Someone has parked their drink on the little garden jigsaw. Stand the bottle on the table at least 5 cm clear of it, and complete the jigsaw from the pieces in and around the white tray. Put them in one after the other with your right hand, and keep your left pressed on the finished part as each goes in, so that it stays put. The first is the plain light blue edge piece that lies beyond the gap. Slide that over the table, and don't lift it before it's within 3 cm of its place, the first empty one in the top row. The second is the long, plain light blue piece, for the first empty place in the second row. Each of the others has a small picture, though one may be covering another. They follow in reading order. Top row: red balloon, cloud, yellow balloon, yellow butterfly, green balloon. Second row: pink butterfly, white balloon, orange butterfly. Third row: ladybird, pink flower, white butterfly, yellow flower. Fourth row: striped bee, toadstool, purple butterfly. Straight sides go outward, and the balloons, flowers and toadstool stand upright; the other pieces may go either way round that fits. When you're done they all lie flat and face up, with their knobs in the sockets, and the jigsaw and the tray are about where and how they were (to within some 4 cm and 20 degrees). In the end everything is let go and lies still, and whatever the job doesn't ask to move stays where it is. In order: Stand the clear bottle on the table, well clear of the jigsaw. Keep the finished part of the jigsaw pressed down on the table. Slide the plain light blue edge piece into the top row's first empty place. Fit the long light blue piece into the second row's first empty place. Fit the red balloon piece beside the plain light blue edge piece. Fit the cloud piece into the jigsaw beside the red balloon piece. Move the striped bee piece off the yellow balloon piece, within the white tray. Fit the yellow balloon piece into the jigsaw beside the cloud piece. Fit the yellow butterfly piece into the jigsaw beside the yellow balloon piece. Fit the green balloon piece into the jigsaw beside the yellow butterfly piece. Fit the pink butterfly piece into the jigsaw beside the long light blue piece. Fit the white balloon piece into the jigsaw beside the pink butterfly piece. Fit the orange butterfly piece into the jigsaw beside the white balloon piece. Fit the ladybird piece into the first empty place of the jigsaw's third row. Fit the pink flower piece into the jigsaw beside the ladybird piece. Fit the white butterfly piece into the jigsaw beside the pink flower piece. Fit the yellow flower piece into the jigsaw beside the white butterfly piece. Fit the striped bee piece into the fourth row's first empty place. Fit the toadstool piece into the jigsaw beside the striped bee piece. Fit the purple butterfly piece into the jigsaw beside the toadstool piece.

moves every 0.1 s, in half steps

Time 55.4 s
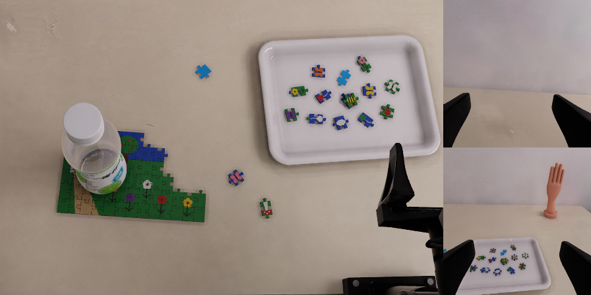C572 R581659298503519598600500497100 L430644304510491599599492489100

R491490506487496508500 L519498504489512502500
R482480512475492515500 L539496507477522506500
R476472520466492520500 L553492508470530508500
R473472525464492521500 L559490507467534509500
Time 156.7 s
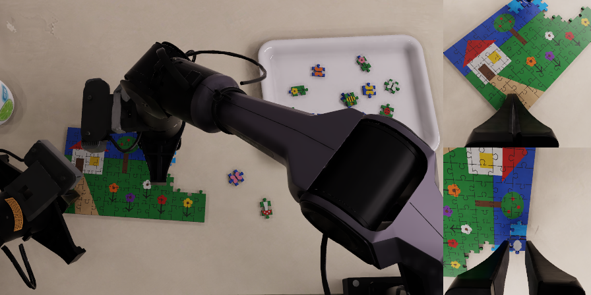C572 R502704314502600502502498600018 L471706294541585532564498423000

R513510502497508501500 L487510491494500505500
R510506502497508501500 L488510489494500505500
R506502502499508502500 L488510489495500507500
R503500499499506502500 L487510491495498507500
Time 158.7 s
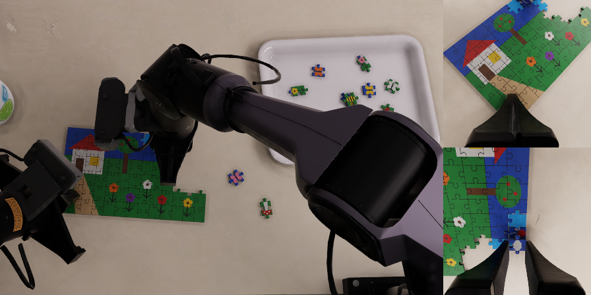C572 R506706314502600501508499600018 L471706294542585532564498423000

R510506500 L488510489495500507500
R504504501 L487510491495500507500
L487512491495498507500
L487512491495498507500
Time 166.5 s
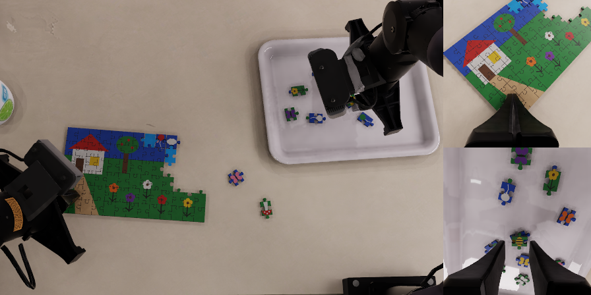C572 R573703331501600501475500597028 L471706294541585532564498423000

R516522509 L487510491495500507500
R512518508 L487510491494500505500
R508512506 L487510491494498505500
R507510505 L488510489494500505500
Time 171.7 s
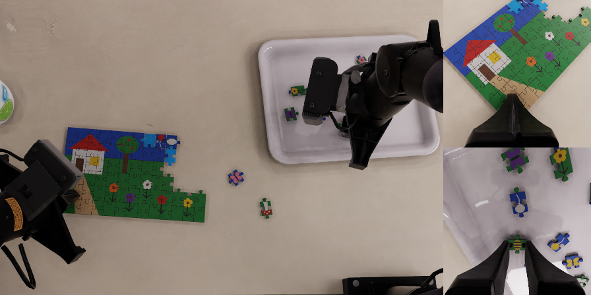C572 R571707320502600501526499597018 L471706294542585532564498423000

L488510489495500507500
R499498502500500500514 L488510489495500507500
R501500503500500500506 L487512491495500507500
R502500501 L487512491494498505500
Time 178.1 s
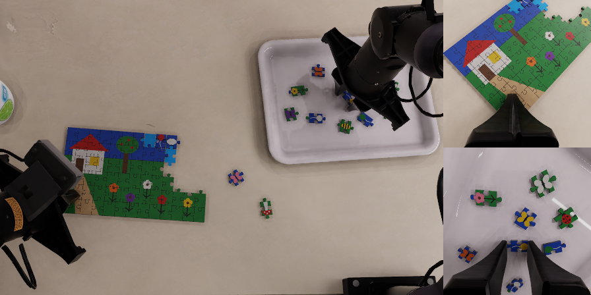C572 R570707331500600500557500418023 L471706294541585532564498423000

R498472499 L487510491494500505500
R498454499 L488510489494500505500
R499458502498452499500 L488512489495500507500
R498468503499404497500 L488512489495500507500
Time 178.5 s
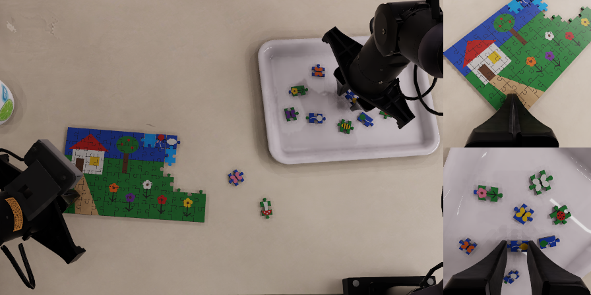C572 R570704330500600498566498425023 L471706294542585532564498423000

R497478508502368497500 L487510491495498507500
R499480509504358498500 L487510491494498505500
R500480507502354497500 L487510491494498505500
R500482507502354497500 L487510491494500505500
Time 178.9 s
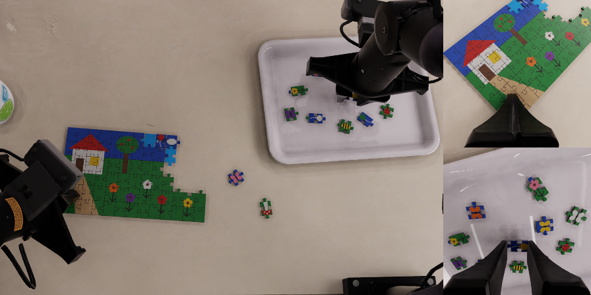C572 R570703330501600499600499494023 L471706294541585532564498423000

R484464501502386497500 L488510489495500507500
R471446497503418499500 L488510489495500507500
R446450490503446499500 L487512491495500507500
R426464488503458499500 L487512491494498505500
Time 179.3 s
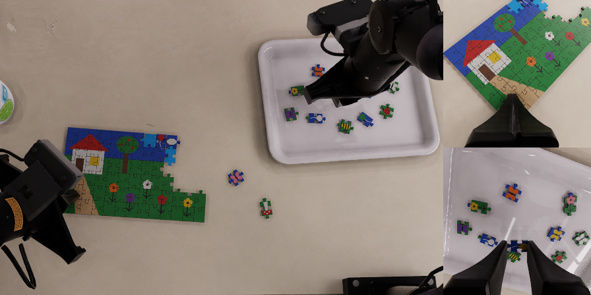C572 R566699328502600499592499539023 L471706294541585532564498423000

R421476487503466499500 L487510491494500505500
R418480485502468501500 L488510489495500507500
R415480485503468502500 L488510489495500507500
R415480485503468502500 L487510491495500507500
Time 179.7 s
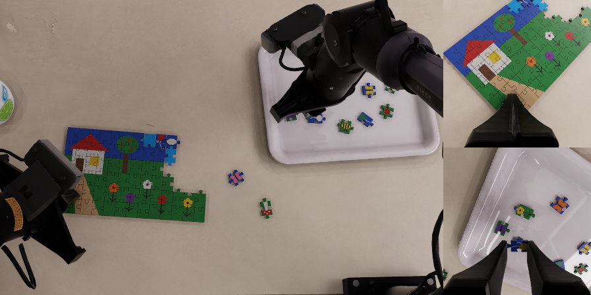C572 R553699325503600499583498555023 L471706294541585532564498423000

R413480486503468502500 L487510491494498505500
R411480485503468502500 L487510491494498505500
R414482484503468502500 L488510489494500505500
R413486481501468503500 L488512489494500505500
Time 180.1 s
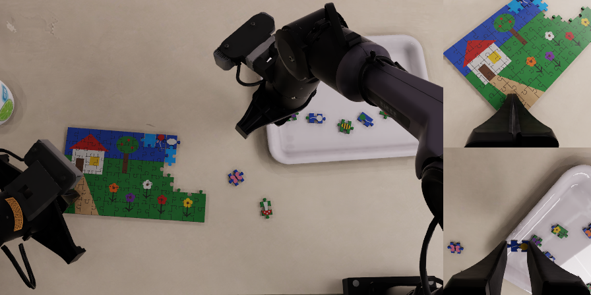C572 R540698322502600501572498569023 L471706294542585532564498423000

R413488478499468502500 L488512489495500507500
R414490480499470502500 L487510491495500507500
R413490478499470502500 L487510491495500507500
R411490477500468500500 L487510491495500507500
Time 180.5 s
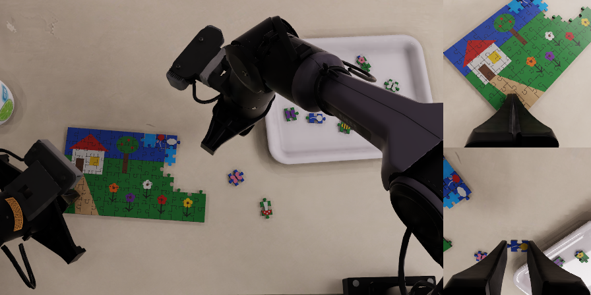C572 R527698319502600501560498580023 L471706294541585532564498423000

R414488477500468500500 L487510491495500507500
R414488477500468500500 L487510491495500507500
R414488477499468502500 L487510491494498505500
R420488479499470502500 L487510491494498505500
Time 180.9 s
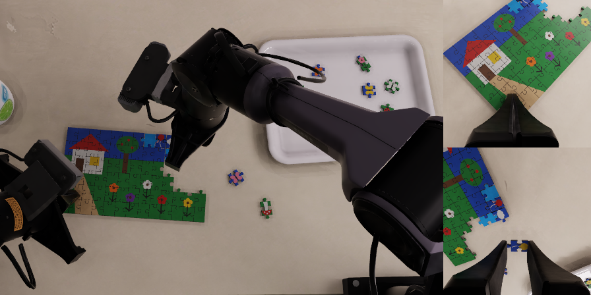C572 R513698315501600502544498590023 L471706294541585532564498423000

R445488484497480501500 L487512491494500505500
R458500488498476499500 L488512489494500505500
R464508489498470499500 L488510489495500507500
R465510490500470500500 L488510489495500507500
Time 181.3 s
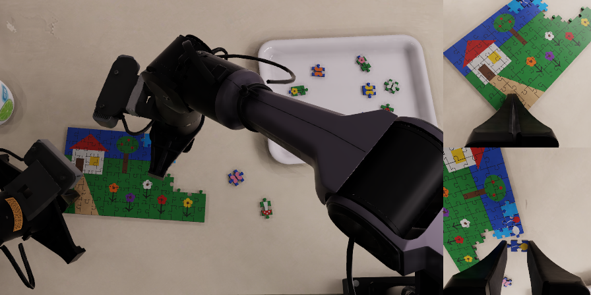C572 R507700313502600501532498595023 L471706294542585532564498423000

R479510495502470501500 L487510491495498507500
R488510499501472503500 L487510491495498507500
R495510504501474503500 L487510491495498507500
R501512503502478501500 L487510491494500505500
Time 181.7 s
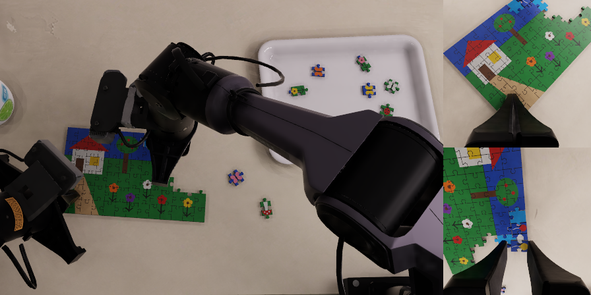C572 R505702313502600501517498598023 L471706294541585532564498423000

R502508501500486500500 L487510491494500505500
R503506502500488500500 L488512489494500505500
R505506506500488500500 L488512489495500507500
R510508507500486500500 L487510491495498507500
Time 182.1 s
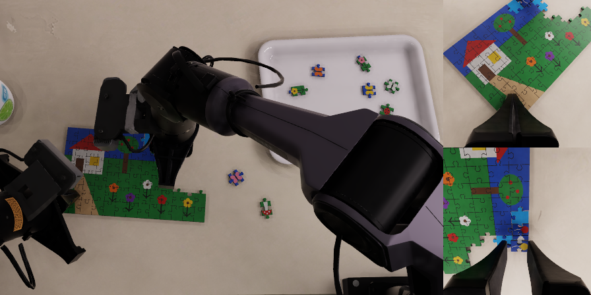C572 R506704313502600501511498599023 L471706294541585532564498423000

R508504506499488502500 L487510491495498507500
R504500505499492502500 L487510491494498505500
R501496503 L487510491494498505500
R499496502 L487510491494500505500
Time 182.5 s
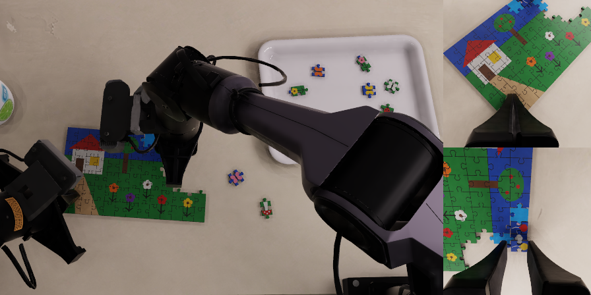C572 R507705313502600501506499600023 L471706294541585532564498423000

R499496502 L488510489494500505500
R499496502 L488510489494500505500
R499496502 L488512489495500507500
R499496502 L488512489495500507500
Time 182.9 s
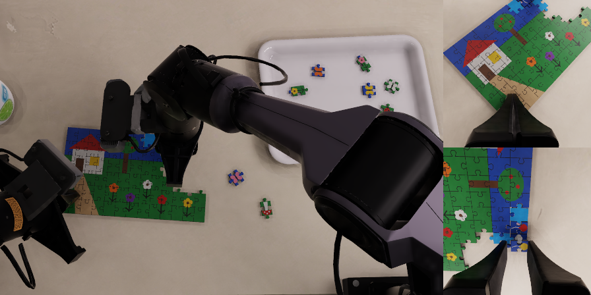C572 R507705313502600501506499600023 L471706294542585532564498423000

R499496502 L487510491495500507500
R499496502 L487510491495500507500
R499496502 L487510491495500507500
R497496501 L487510491495500507500
R497496501 L487510491494500505500
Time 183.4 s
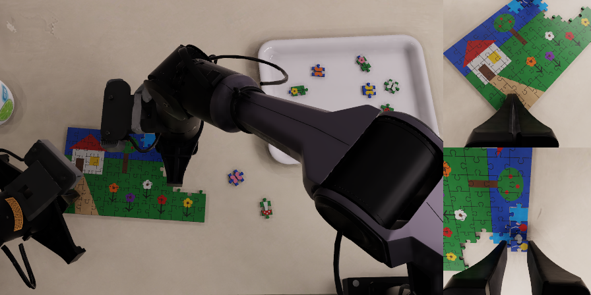C572 R507705313501600501506499600023 L471706294541585532564498423000

R496496502 L487510491494498505500
R502500501 L488512489494500505500
R510502500 L488512489495500507500
R513504499 L487510491495500507500
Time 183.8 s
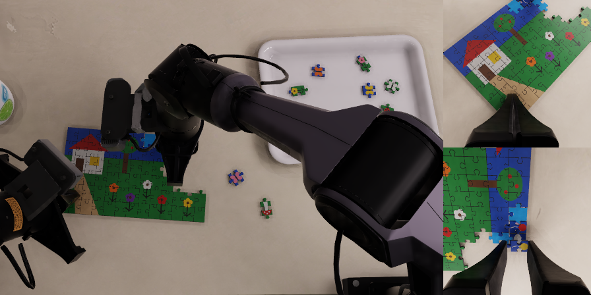C572 R508705314502600501506499600023 L471706294542585532564498423000

R518506495 L487510491495500507500
R518506495 L487510491495498507500
R514504497 L487510491495500507500
R508502498 L487510491495500507500
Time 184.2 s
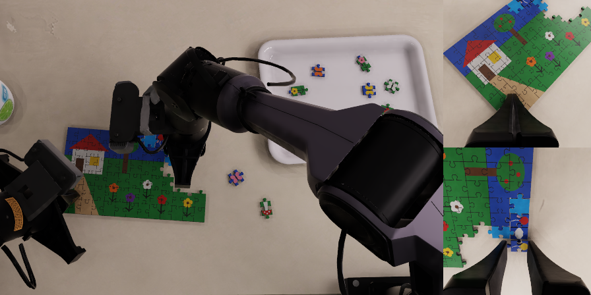C572 R510707313502600500506500600023 L471706294541585532564498423000

R504500498 L487510491494500505500
L488510489494500505500
R501498498 L488512489494500505500
L488512489495500507500
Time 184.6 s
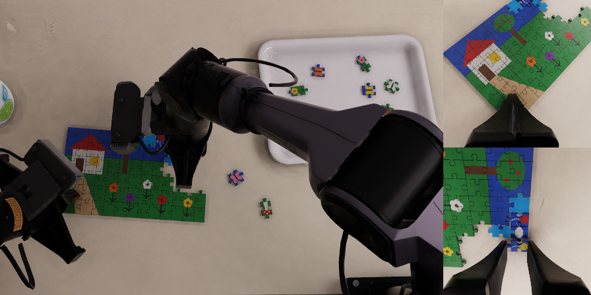C572 R510707313502600501506499600023 L471706294542585532564498423000

L487510491495498507500
L487510491495498507500
L487510491495498507500
L487510491494500505500
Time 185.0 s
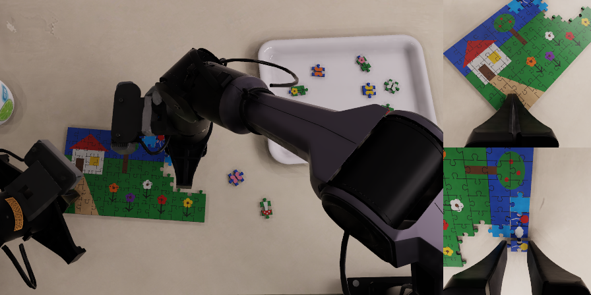C572 R510706313501600501506499600023 L471706294541585532564498423000

L487510491494500505500
L488510489494500505500
L488510489495500507500
L487512491495498507500
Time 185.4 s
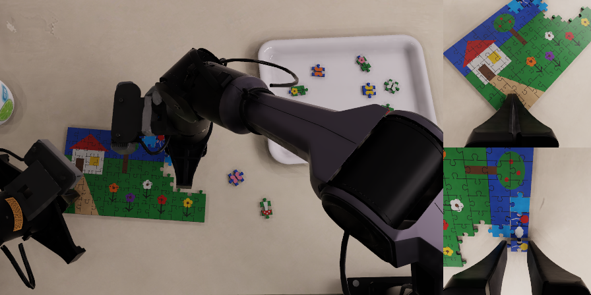C572 R510706313501600501506499600023 L471706294542585532564498423000

R500500500500500500514 L487512491495498507500
R501500498500500500505 L487510491494498505500
L487510491494498505500
L487510491494500505500
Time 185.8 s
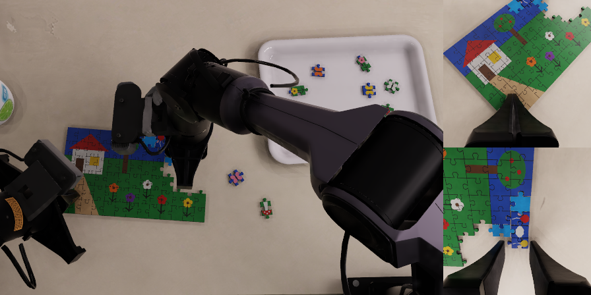C572 R510706313501600501506499600028 L471706294541585532564498423000

L488510489495500507500
L488510489495500507500
L487510491495500507500
R500484500 L487512491494498505500
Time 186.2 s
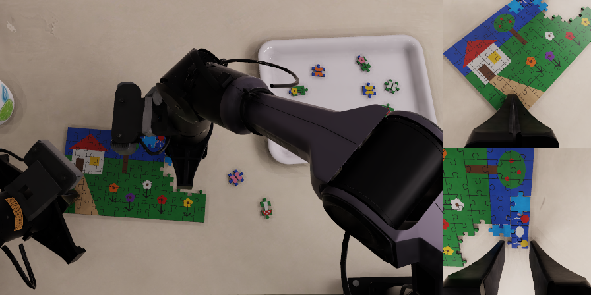C572 R510706313501600501506499600028 L471706294541585532564498423000

R500468500 L487512491494498505500
R517448504501500498505 L488510489494500505500
R534436511501498498505 L488510489494500505500
R557452520 L488510489495500507500
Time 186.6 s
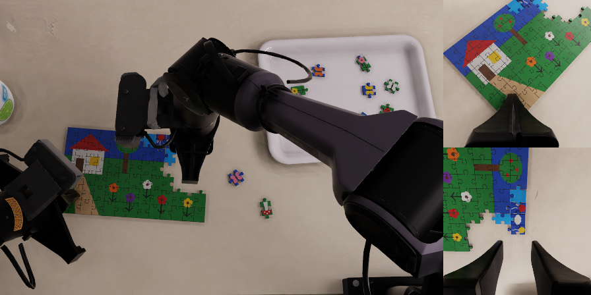C572 R513698314500600502506498600033 L471706294542585532564498423000

R575476525 L488510489495500507500
R586498523498496496500 L487510491495500507500
R588504524498496496500 L487510491494500505500
R587502526 L487510491494498505500
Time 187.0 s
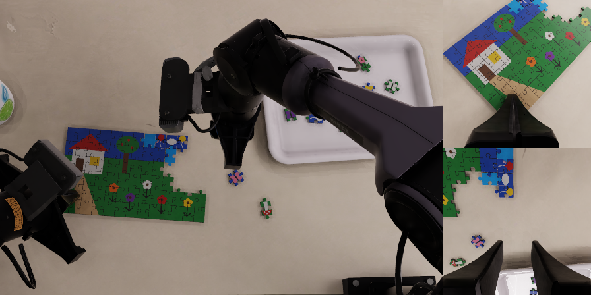C572 R526697318500600500506500600033 L471706294542585532564498423000

R583500528501496498500 L488512489494500505500
R583500528 L488512489495500507500
R585502528502494497500 L487510491495500507500
R587502529502494497500 L487510491495500507500
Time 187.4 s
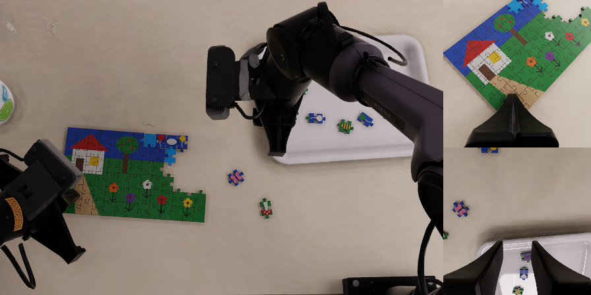C572 R540696322500600500505500600033 L471706294542585532564498423000

R587502529502494497500 L487510491495498507500
R587500529501496496500 L487510491495500507500
R588500527501494496500 L487510491495500507500
R588500527501494496500 L487510491494500505500
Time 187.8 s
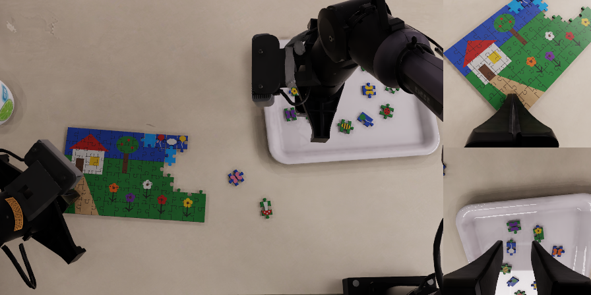C572 R553696327500600501504499600033 L471706294541585532564498423000

R589502525499494497500 L488512489494500505500
R588502524499494497500 L488512489494500505500
R588502524499494497500 L488510489495500507500
R583502524501494496500 L487510491495498507500
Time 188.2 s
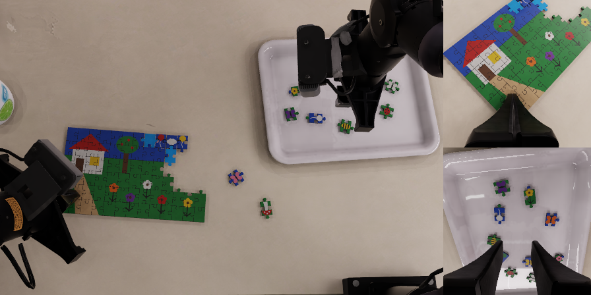C572 R567696330500600501503499600033 L471706294542585532564498423000

R575502525501496496500 L487510491495498507500
R557504523 L487510491494498505500
R546514517 L487510491494498505500
R537520513497494498500 L487510491494498505500
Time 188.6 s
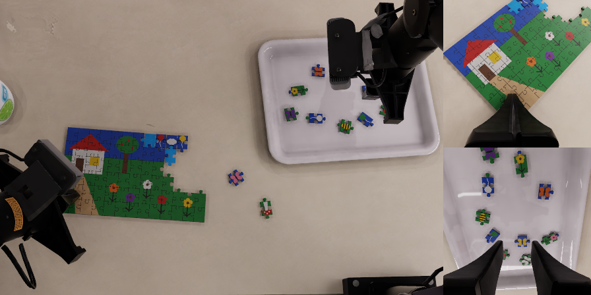C572 R576696333500600502502498600033 L471706294541585532564498423000

R533522513497494498500 L488510489494500505500
R527520514 L488512489494500505500
R516520511 L488512489495500507500
R510522510 L488510489495500507500
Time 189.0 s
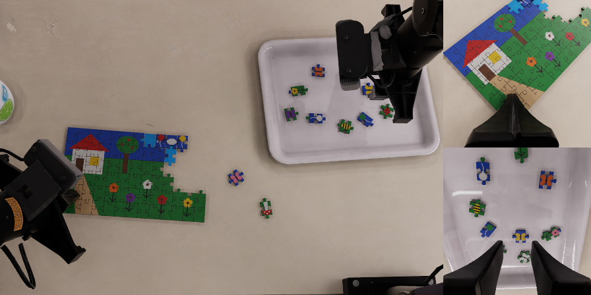C572 R579699334500600501500499600033 L471706294541585532564498423000

R507524507 L487510491495500507500
R507526505 L487510491494500505500
R506526502 L487510491494500505500
R506520499 L488510489495500507500
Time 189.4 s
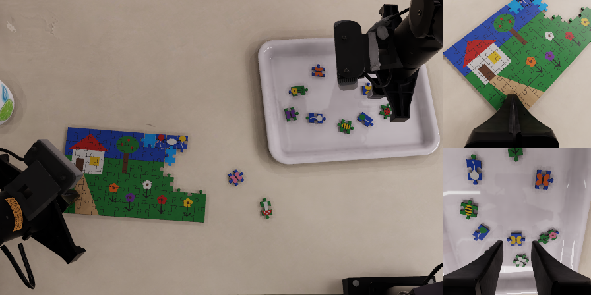C572 R579701335500600503500497600033 L471706294542585532564498423000

R506516495 L488510489495500507500
R506514495 L487510491495500507500
R506514495 L487512491494498505500
R506512495 L487512491494498505500
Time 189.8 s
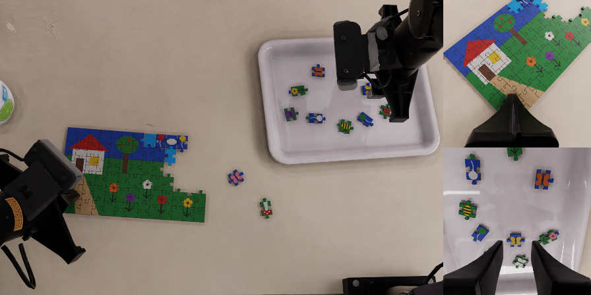C572 R579702335500600503500497600033 L471706294541585532564498423000

R505512493 L488510489495500507500
R505510496 L488510489495500507500
R502506497 L487510491495500507500
R502502497 L487510491494500505500
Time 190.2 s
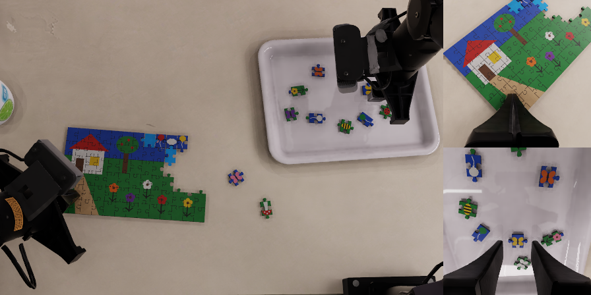C572 R580703335501600501499499600033 L471706294541585532564498423000

L487510491494498505500
L488510489494500505500
L488512489495500507500
L487512491495500507500
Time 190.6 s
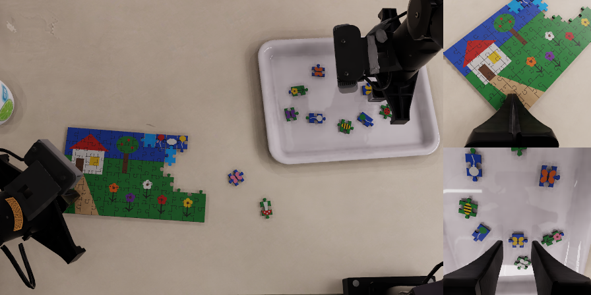C572 R580703335501600501499499600033 L471706294542585532564498423000

L487510491495500507500
R502508501 L487510491495498507500
R503516502500498500500 L487510491495500507500
R503520502 L487510491494500505500
